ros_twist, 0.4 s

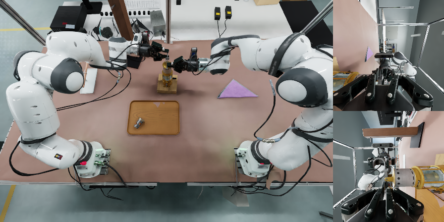R 492 9 277, 2 100 -1, -1 -1 -100, 5. L 563 18 296, -21 -98 0, 1 0 100, 44. Camera -53 17 935, 35 1 -94, -1 -100 -1

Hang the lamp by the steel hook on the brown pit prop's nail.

right_twist: {linear: {x: 0.002, y: -0.003, z: -0.002}, angular: {x: -0.02, y: 0.02, z: 0.00}}
right_gripper: {position: 0.021}
left_twist: {linear: {x: -0.002, y: -0.004, z: 0.003}, angular: {x: -0.02, y: -0.01, z: -0.03}}
left_gripper: {position: 0.004}
